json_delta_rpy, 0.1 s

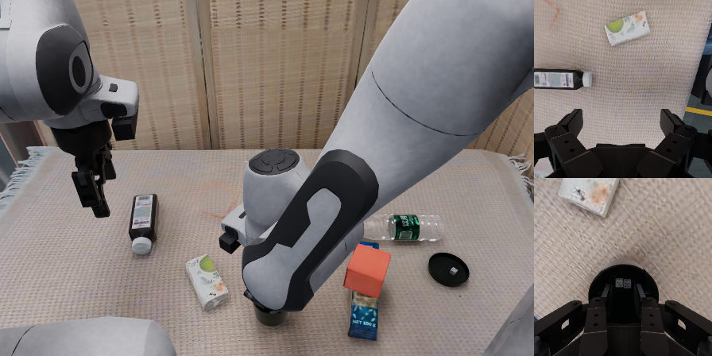R 258 18 69, 0 0 -100, 77 -63 0, 26. L 327 290 281, 0 0 -100, -99 -14 0, 85. Camera -156 42 725, 75 -3 -66, -4 -100 0

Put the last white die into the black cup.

{"right": {"position": {"x": -0.2, "y": 0.3, "z": -0.1}, "grip": 0.40}}
